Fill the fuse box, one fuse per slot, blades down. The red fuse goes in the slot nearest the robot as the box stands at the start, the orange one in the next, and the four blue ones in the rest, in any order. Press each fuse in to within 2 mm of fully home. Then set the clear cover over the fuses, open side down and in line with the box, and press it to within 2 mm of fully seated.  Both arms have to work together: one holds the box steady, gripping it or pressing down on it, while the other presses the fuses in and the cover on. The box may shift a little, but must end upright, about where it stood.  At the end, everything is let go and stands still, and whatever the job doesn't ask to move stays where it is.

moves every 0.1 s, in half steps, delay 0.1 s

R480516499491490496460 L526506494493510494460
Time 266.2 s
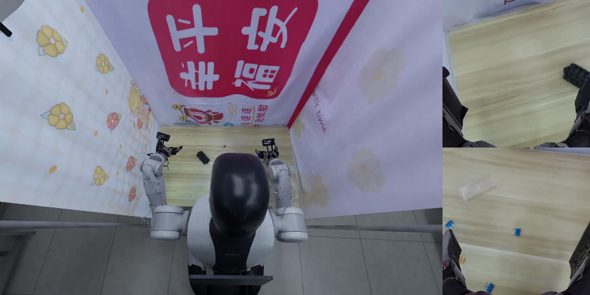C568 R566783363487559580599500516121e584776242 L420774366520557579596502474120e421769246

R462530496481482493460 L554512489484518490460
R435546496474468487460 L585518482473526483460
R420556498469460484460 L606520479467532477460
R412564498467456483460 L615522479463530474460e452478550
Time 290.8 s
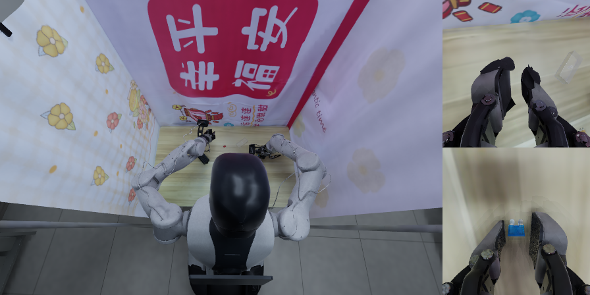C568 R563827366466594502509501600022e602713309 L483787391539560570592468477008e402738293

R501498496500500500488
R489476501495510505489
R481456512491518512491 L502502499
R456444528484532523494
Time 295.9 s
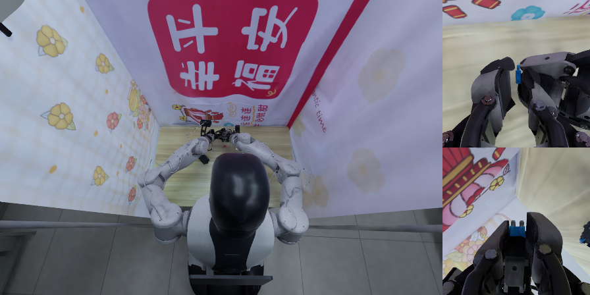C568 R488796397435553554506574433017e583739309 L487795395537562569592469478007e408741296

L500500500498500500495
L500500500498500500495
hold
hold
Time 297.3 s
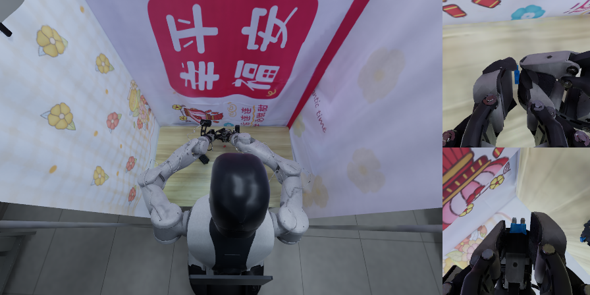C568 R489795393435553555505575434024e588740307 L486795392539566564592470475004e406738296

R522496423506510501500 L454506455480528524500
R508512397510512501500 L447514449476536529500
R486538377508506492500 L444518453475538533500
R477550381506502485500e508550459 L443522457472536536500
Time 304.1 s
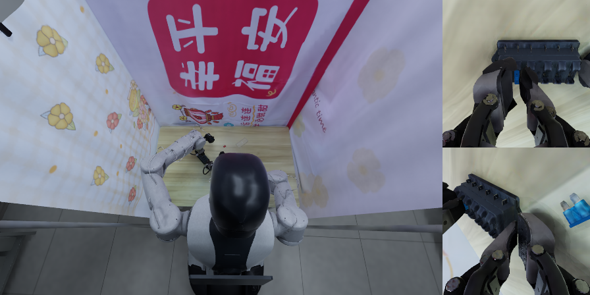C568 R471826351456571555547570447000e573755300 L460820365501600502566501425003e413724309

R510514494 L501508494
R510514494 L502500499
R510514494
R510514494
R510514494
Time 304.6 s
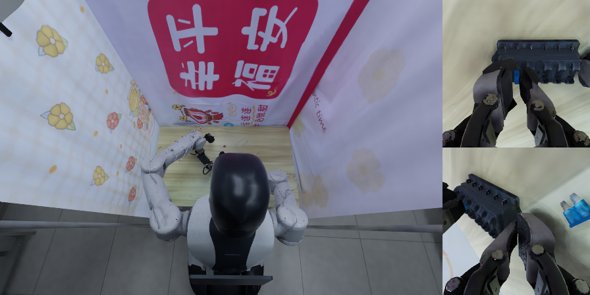C568 R471826351456571555548570447000e573754300 L460819365501600502566501425004e413724309

R510514494
R510514494
R510514494
R510514494
R510514494
R508498494 L500492500500500500514
R505484495500500500500 L500482500500500500506
R518464502500494494500 L508464508505492489500
R531450514501490488500 L514452520508484477500
R539446518502478474500 L525450533514474460500
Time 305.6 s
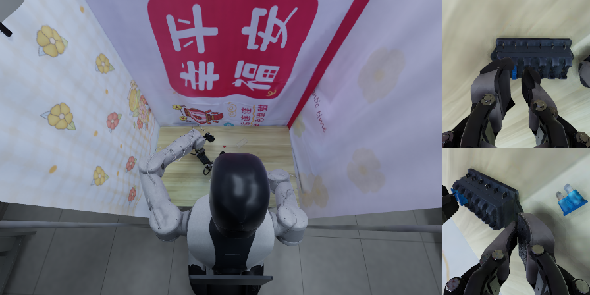C568 R474821350457574552554567449000e575751303 L462814366508600504569497428008e409723307

R537454509501466463500 L533452539520468447500
R530462503500462459500e498440541 L535460540519466443500
R527472501501462457500e483434541 L539464543516466444500
R520480495503462457500 L545466549518468445500
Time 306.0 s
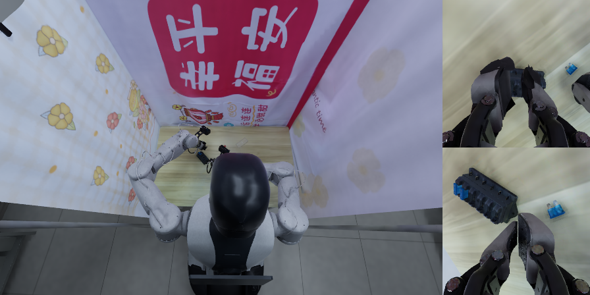C568 R481815349469586541582546466000e576740310 L471805375543587522579476443008e401725300

R517484496504460458500 L549466552521468443500
R518490492503460457500 L551470552517474449500e504552474
R518494492504460458500e438398534 L552472554516478454500e522554487
R518500494505462462500e434402525 L544478546512486468500
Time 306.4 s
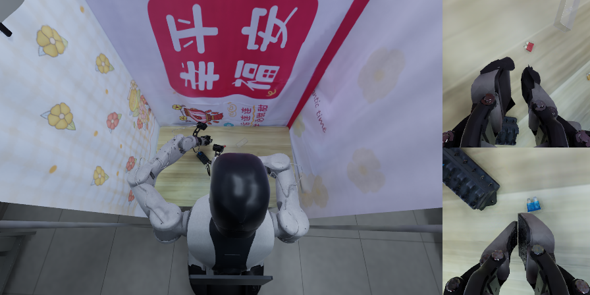C568 R485815345487593534599516496000e566725316 L483798387566561544575453453008e401733295

R519506497506464467500 L531486531507492481500
R515512500506476477500 L512492519504496491500
R509516498504486484500 L502496509
R504510499502494492500e471474499 L497500503
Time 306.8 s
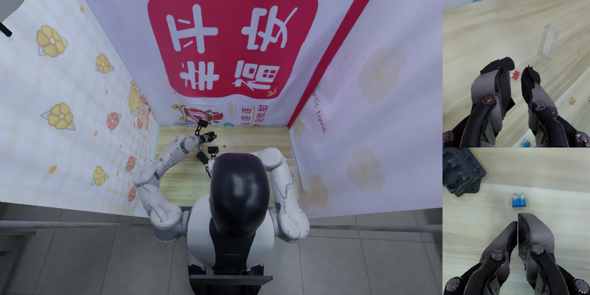C568 R488818344495594535599501512000e558715318 L486797389569555547573449454008e403736296

Re482476499 L499498504
R502496509 L497498503
R501498504
hold
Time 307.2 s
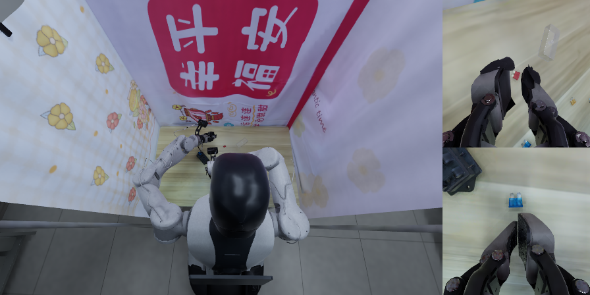C568 R488818344496593536599500512000e556713318 L486796390569555547573449454008e403736296

hold
hold
R498506508500498502528
R496514516500498502528
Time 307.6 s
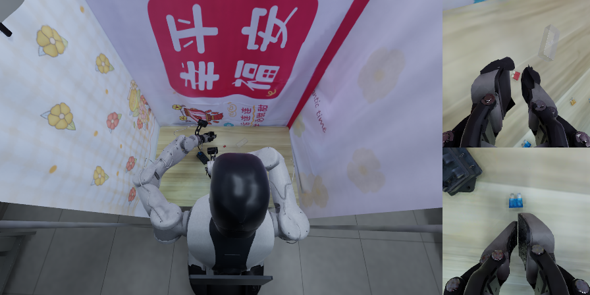C568 R488818345495593535599501513015e554713318 L486796390569555547573449454008e403736296

R499522520502496500522
R496526517500496500505e466486496
R499526512e464484495
R503510513
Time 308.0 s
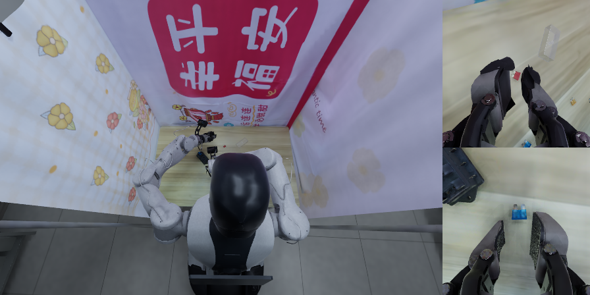C568 R487822348494593535599501514028e552713317 L486796390569555547573449454008e403736296

R502510509
R499512504500498500500
R499516504
R501516502
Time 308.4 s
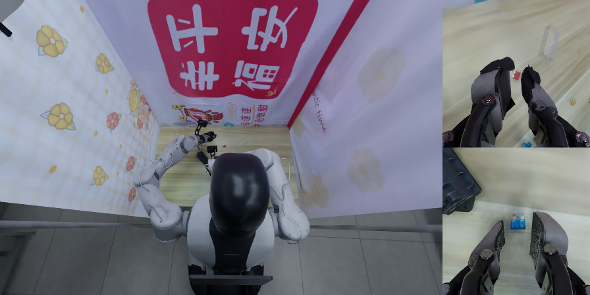C568 R487824349493593535599501515028e549712317 L486796390569555547573449454008e403736296

R500512502e486498497
R498512500e486496497
R500512502
R502508500
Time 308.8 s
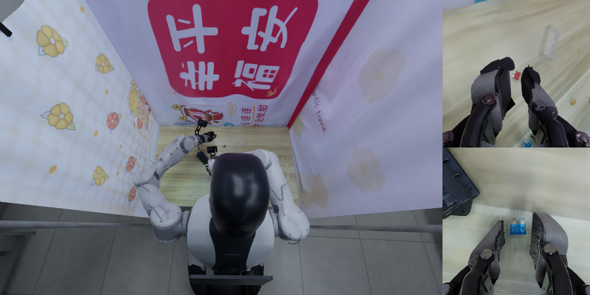C568 R487826350493593536599501515028e548713316 L486796390569555547573449454008e403736296

R500504498
hold
hold
R500504498500498500494
R500504498500498500494
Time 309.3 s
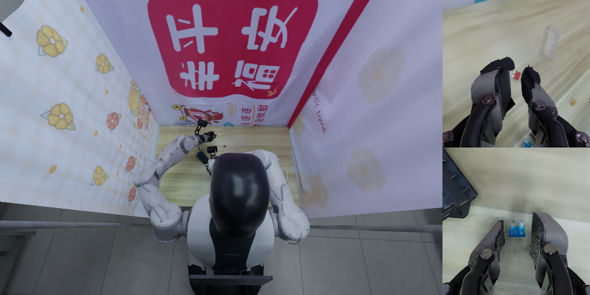C568 R487827350493593536599501515025e547713316 L486796390569555547573449454008e403736296

R500502498500498500488
R500498498500500500488
R502476507500508506489
R504454517502518515491 L500502500
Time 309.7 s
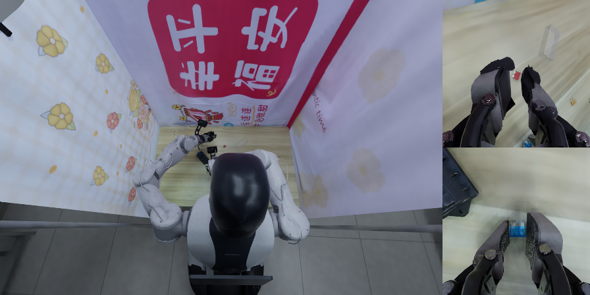C568 R487824350491593536599505512017e552713317 L486796390569555548573449454008e403736296

R507444537503534528494
R512450544501546535494 L500504498
R512458550500550539504 L502504499
R511466548500550539500 L502504499498498500500
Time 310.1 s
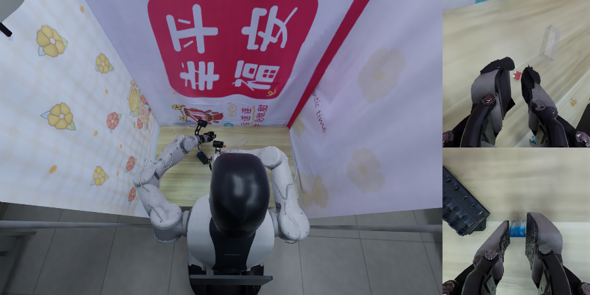C568 R488816358483589541596525486017e562713318 L486797390569555548573449454008e403737295

R511472548500550539500 L502504499
R512474550500550541500 L505502497
R511476552498550541500 L504502499
R513478553496550538500 L504502499
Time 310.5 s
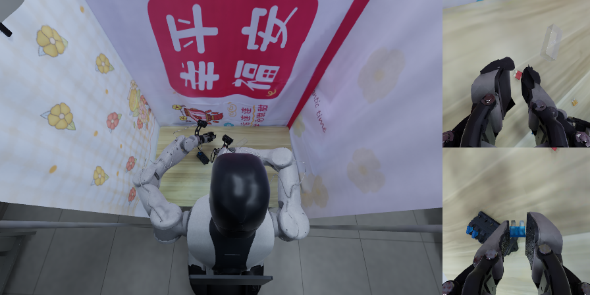C568 R490809370473582550570553452017e574720317 L486797390568555548573449455008e403737295

R512480557496548538500 L504504499
R514482559496548540500 L504504499
R513482563494550540500 L504504499
R513484563494550540500e513550483 L504504499
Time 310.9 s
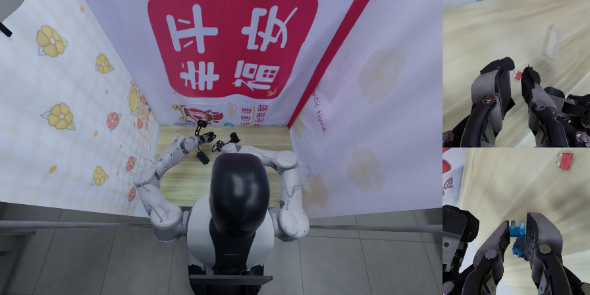C568 R492805382469575558532566432017e578727315 L486798390568555548573449455008e404737295

R508486560495544536500e502548484 L504504499
R507492553492540533500 L504504499
R498496539494528523500 L504502499
R489496528496516516500 L504502499
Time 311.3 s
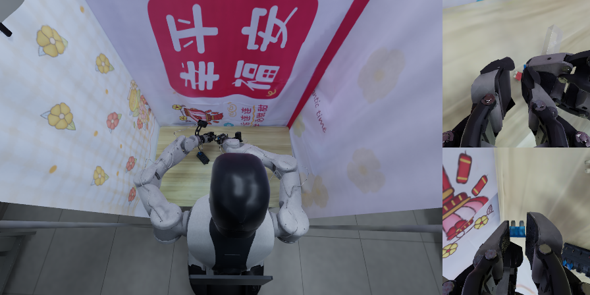C568 R493803392470572563503567426017e578732313 L486798390568555548573449455008e404737296

R489500512498506508500
R495498505
hold
hold
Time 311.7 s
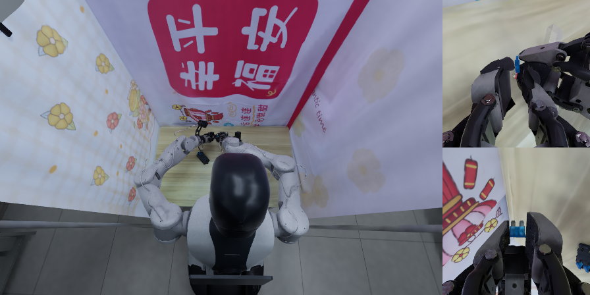C568 R492803393469571563499566425017e576733313 L486798390568555548573449455008e405737296

hold
L505504503498498500500
L509508504
L507506504499498498500
L505506505
L507508506
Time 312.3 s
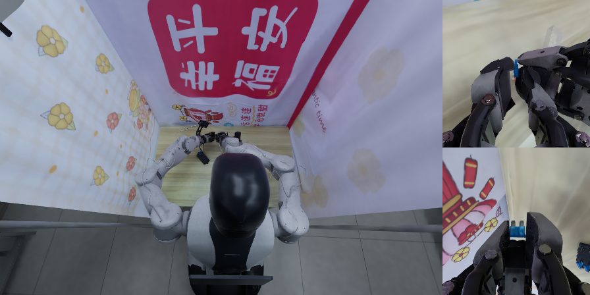C568 R492803393469571563499566425017e576733313 L488800391568555548573448456008e406738297

L511508507498500500500
L507506504
L505504503
L505504503
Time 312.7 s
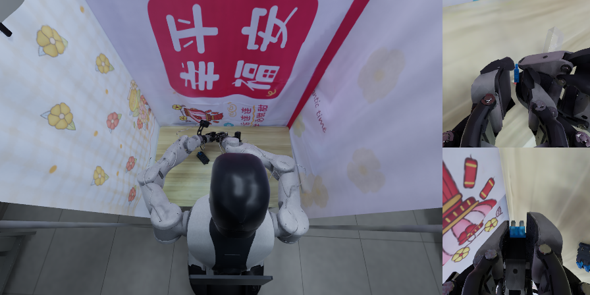C568 R492803393469571563499566425017e576733313 L489801392568555548573447457008e408739298

L505502503
hold
hold
hold
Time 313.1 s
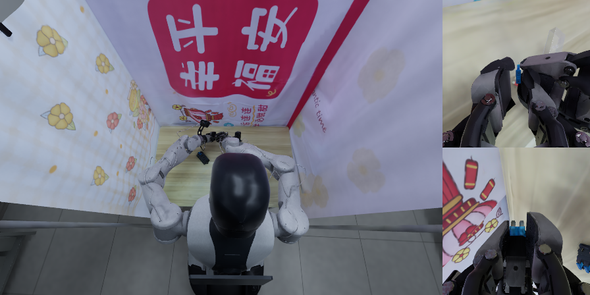C568 R492803393469571563499566425017e576733313 L490802392568556548573447457007e409739298

hold
hold
L504498499
L502498499
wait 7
L502498499499500498495
L502498499499500498495
hold
hold
